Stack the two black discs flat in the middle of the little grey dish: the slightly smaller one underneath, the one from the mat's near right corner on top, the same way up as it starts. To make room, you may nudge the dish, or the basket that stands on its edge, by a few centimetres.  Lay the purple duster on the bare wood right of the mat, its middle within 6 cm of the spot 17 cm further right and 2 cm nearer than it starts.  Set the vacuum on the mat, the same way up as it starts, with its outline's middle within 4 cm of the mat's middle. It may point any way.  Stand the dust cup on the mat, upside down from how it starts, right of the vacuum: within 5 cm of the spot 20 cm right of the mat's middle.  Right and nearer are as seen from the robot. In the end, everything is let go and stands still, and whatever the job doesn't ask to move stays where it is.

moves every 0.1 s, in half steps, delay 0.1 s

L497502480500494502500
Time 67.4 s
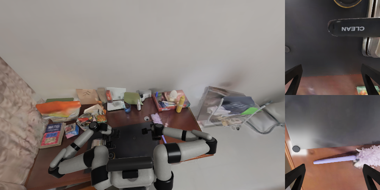C549 R521752360499600502491498600089e582665311 L434753355503600499400503492089e377692290

R500504496 L494506462500486502500
R500502496 L486516427498478504500e487296483
R500502500 L480528401496472504500e509266479
L460516397505470510500e529280456
L450506401513466513500e538320430
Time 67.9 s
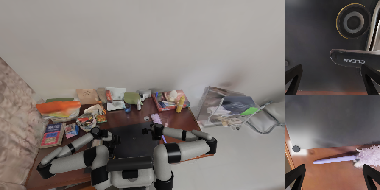C549 R521752360499600502491498600089e582665311 L435758341504600494402503481089e376675287

L460512399511472509500e536370426
L467514414512478505500e532410434
L476502459512488505500e521448455
L484494499506498504500
L493494522506502502500
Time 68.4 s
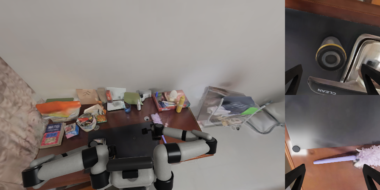C549 R521752360499600502491498600089e582665311 L429760324500600499406500466089e381653277

L498500506
L498502504
L498502504
L498502504
hold
L498502504
hold
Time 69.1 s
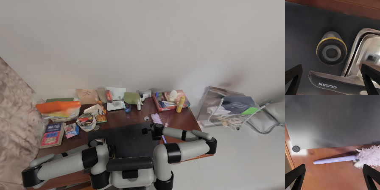C549 R521752360499600502491498600089e582665311 L429761325500600500406500466089e381653277

hold
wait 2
L500520500
L500542498
L502562498
L504570498
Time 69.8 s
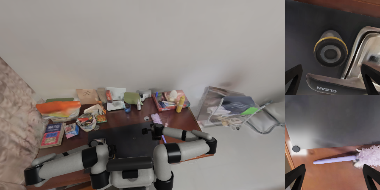C549 R521752360499600502491498600089e582665311 L428767326499600500406499466089e380658279

L506568494
L506560492
L506534494
L506514496e505502510
L504502498500500500460e506494506
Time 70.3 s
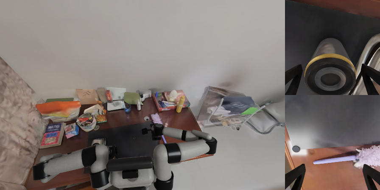C549 R521752360499600502491498600089e582665311 L429779323501600498406500466089e379666284

L499494514504500500460
L501494516506500500460
L504498500502500500460
L504498500500498500460
L502498500500500500460
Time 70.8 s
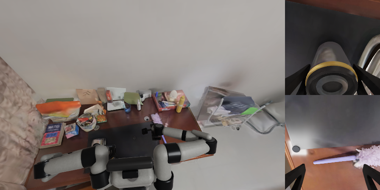C549 R521752360499600502491498600089e582665311 L428778325500600500406499466063e379665284

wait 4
R498498500502498504500 L504476498500496500490
R496496500504496508500 L506454498500494500490
R492492502507492518500 L504416496500488500490
R486488501509490525500e508462462 L500394494500484500490
R484486501514486535500e509452448 L516378505499482488490
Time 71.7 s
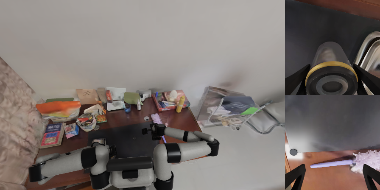C549 R518751360487599505485493599089e584663306 L431764326501600501408501461063e381657279

R484480505517482543500 L525376514495480478490
R487478509519482547500 L538404536496482462490
R490482505517484547500 L551434547497486448490
R486484501517484547500 L553468547495488442490
R484482503517482547500 L557480544494490440490
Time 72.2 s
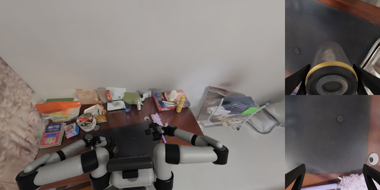C549 R512746361450586512475472593089e586657298 L440744332530595499417526450063e383648274

R484484503517480547500 L560488542494492440490
R484484503517480549500 L560490542494492440490
R480484501517480549500 L560488542494492438490
R472484500519480549500 L560486542492490437490e496562562
R470482500519478551500 L557486544492490437490e500568560
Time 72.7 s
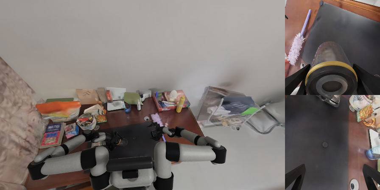C549 R507740362415551511477445580089e586665301 L454740344577564500448563442063e380662287

R470482500517478551500 L559480546496492440490
R470482498517478551500 L563476552496492438490
R468480496517478551500e479586545 L562486542492492435490
R474484498512482541500e478572537 L554488541493492444490
R476484501510486533500 L550486535493494449490
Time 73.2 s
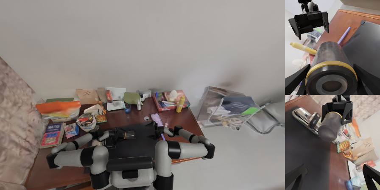C549 R502736362401515500489428568089e585681310 L466737355597524503483577438063e381679299

R482486499509490523500 L536488526494494464490
R490494497505494516500 L525492520496494474490
R496496498502496508500 L511492509497498486490
L504494508498498494490
L500496504
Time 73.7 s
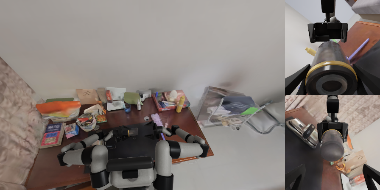C549 R499734362400501493495423564089e582690313 L473735359600502505502577436063e385692304

L500496502
L500496502
L498498504
L498498504
L500498502
L500496502
L498498504
L498498504
L500496502
L500496502
L498498504
R484502499 L498500504
R466504498 L498498504
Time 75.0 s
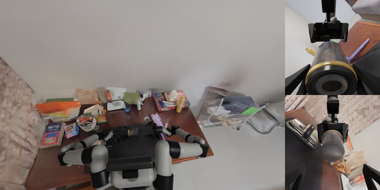C549 R499734362400500493495423564089e581691313 L473735359600502505502577436063e385692304

R444504499 L500496502
R434504496 L500496504
R430506494 L498498504
R430508494 L498498504
R440508492 L500496502
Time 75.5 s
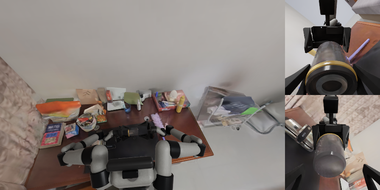C549 R484734363400499494497423564089e579695315 L473735359600502505502577436063e385692304

R448506493 L500496502
R472506496 L498498504
R488506493 L498498504
R498506496500500498460 L500496502
R498506496500500498460 L500496504
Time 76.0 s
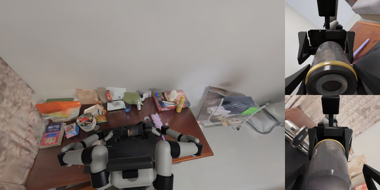C549 R478734362400499493497423563082e577697317 L473735359600502505502577436063e385692304

R498506496498502498460 L498498504
R500502500498502500460
R498502500498502500460
R500502500498502500460
hold
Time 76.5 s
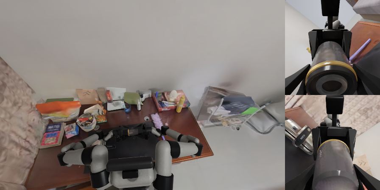C549 R478735361400500493495423563057e577697317 L473735360600501506503577436063e385692304

hold
hold
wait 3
L500500500500500500524
L500500500500500498524
L500500500500500500522
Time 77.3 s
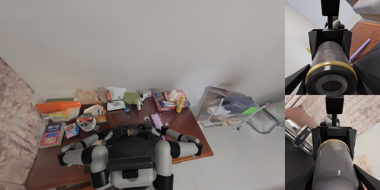C549 R477735361400500493496423564057e577697317 L473735360600501506503577436081e385692304

L502500500500500500505
R500496502
R500496502
hold
R524500505 L476500499
R548500505502500498490 L450500497
R560514504503500476490 L436506500507502522500
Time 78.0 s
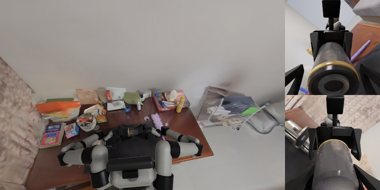C549 R480736360400500492495424564057e578694316 L470734359600500504503577436085e384689303

R558526509505502456490 L438514502511504545500
R542526507505498442490 L452512501516510559494
R530528500506498440490 L464510500516512561494
R526526502506498440490 L472516494516514561493
R526526502505498442490 L472514496516514561500
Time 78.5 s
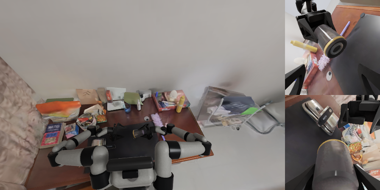C549 R490743361410543494463431562057e582680313 L460737359591541501466576445078e382675300

R526526502505498442490 L472512500516512561495
R526524502506498440490 L474512500518512561500
R526526502506498440490 L474512500518512561495e499462482
R526526502508498440490 L474512500516512561500e499470484
R526530502506498440490 L472512502516512561494
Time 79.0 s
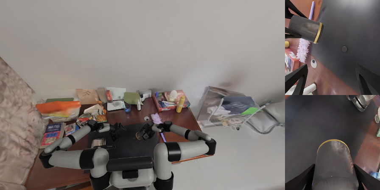C549 R496751361443582497434456561057e582670312 L455739359560580500427555459071e382663297

R522528501506496440490 L472512502516512561500
R518532501505496442490 L476508505518512559495
R516536501505496444490 L478506507518514559500
R514552503505496450490 L482506505517514553495
R510562503505496456490 L483502509515512549500
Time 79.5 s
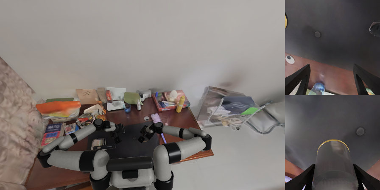C549 R502761360488599500421491560057e578671318 L450742359515599508406517472063e383659297

R508572502502498474490 L485502509512508537500
R502574504501498490490 L492500508511506525500
R500564502 L492500508507504512500
R498550498 L494500506506502506500
R496530502 L496498508
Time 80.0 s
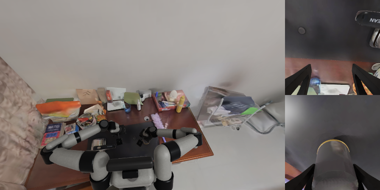C549 R503776361500600500420500560057e573679324 L448742359498599512403501476061e384659300

R498524504 L496498508
R500516504 L494498506e506486502
R500508504 L494500506e506488502
R500502504502500500525 L495496512
R500502504502500500525 L497496512
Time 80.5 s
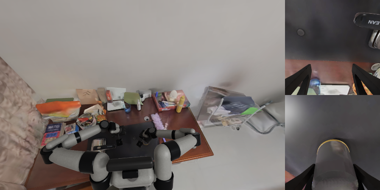C549 R503780361500600500420500560058e572682325 L448743358497599512403500476061e385658300

R500502504502500500523 L495496510
R502502504500500500506 L495496510
R502502504 L495496510
R502502504 L495498510
R502504502 L495498510
R502504502 L495498510
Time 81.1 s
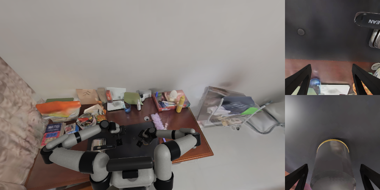C549 R503780361499600500420500560081e572682325 L448743358497599512403500476061e385658300

L495498510
L495498510
L495498510
L498498506
hold
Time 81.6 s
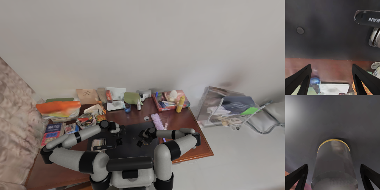C549 R503780361500600500420500560081e572682325 L448743359497599513403500476061e385658300

hold
hold
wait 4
R500476500
R500452500
R510412505502494498500
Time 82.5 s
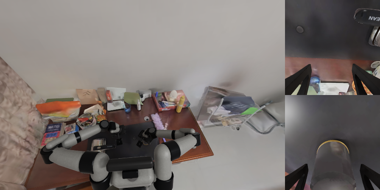C549 R501777360498600500419498559081e572679324 L447742359496599513403500476061e385658300

R525388512502490496500
R558414534502470496492 L512512505
R587456545502452496492 L523524509
R612504545500448496487 L547546517498502500494
R604520544502446498493 L559564518496504500494e526554568
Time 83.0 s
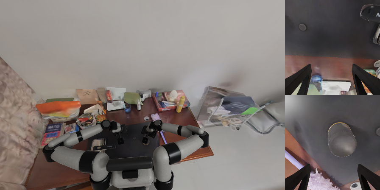C549 R515763365499600499404499529070e576668320 L452745363497599516403500476059e387663306

R595524546504446498489 L575580519496506500494e537572576
R592528540502446498493 L583586521498506500500
R582528535500448500490 L579596519
R570524534500452500494 L571604512
R549518523498466500494 L554606505
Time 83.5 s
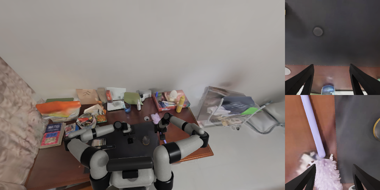C549 R538769376500600501402500482052e576670321 L468766370497599516402500478054e396680320

R531514514498478500500 L542602503
R512506507500488502500 L530582498
R502502506 L520562493e520554503
L512532493e508534498
R500496504 L504514492
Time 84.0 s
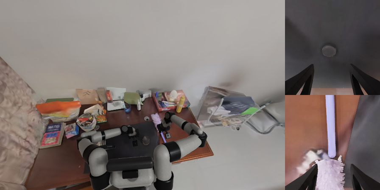C549 R541771377500600500404500472050e576673323 L474784371497599514402500479054e404693325

R502496504 L500504496
R502496504
R502496504
R502496504
R502496504
R500498504
hold
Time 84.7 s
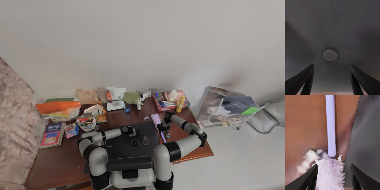C549 R541771377500600500404500472050e576673323 L474785370497599514402500479054e404695325

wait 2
L502518502
L504536506
L506542500
L508534496
L508520496
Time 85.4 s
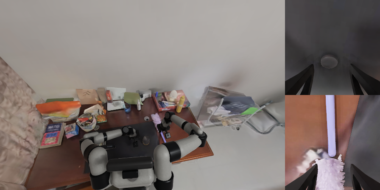C549 R541771378500600500404500472050e576673323 L474790372496599514402499479054e406698325

L504514496
L504508496498502498495
L504508496498502498495
L502508496500500498494
L498506496500500500494
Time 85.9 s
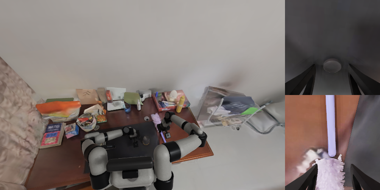C549 R541771378500600500404500472050e576673323 L475792372497599514402500480048e407699325

L498506496500500500494
L496506496498498500494
L496504498498498500494
L496506496498498500494
L496506494498498500494
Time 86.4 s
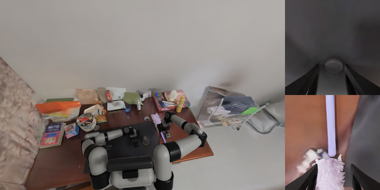C549 R541771378500600500404500472050e576673323 L476792372497599515402500480037e407699325

L496506494498498500494
L496506494498500500494
L496506494498500500494
L496506494498498500494
L496506496498498500494
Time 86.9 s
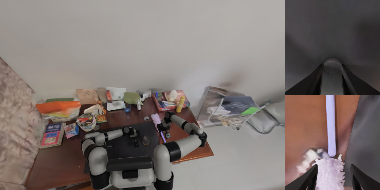C549 R541771378500600500404500472050e576673323 L476792372498599515402500481025e407699326

L496504494498498500494
L496506494498498500494
L496506494498498500494
L496506494498500500495
L496506494498500500507
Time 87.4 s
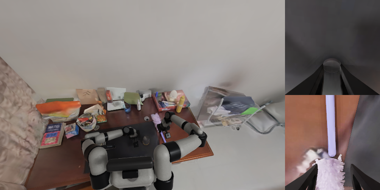C549 R541771378500600500404500472050e576673323 L476792372498599515402501481023e407699326

L496504496
L496504494
L496506494
L496506496
L496504494
L494506494
L496504496
L496504496
L496506494
L496506494
L496506496
L496504496
L494506494
R502520500 L492484494
R504540502 L488460495
R500560500498498502500 L480420497
